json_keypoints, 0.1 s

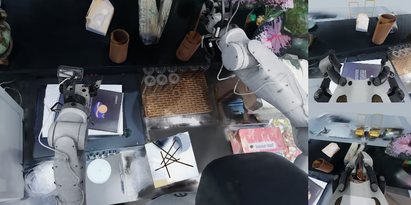R 709 -182 479, 95 17 -26, 18 -98 0, 3. L 561 236 295, 95 -16 -27, -16 -99 2, 120. Camera 163 188 1072, 33 -23 -92, -13 -97 20
{"right": {"points": [594.6, -202.3, 511.0, 706.4, -170.2, 479.3, 710.6, -193.3, 479.4]}, "left": {"points": [446.9, 255.1, 327.6, 549.4, 166.7, 296.1, 571.9, 305.0, 293.2]}}

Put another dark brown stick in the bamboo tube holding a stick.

{"right": {"points": [590.9, -204.0, 469.5, 702.8, -173.9, 436.8, 706.4, -193.6, 437.0]}}
